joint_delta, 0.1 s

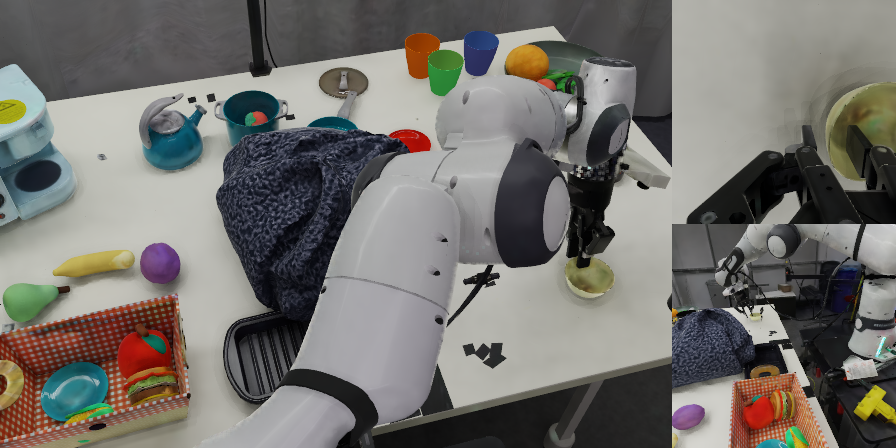R joints -33 65 -25 -62 13 113 -142, 445 -557 40, -28 1 -96, -96 0 28, 30. Camera -175 33 965, 64 -17 -75, -25 -97 0

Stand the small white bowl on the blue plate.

R502489502474505527496501
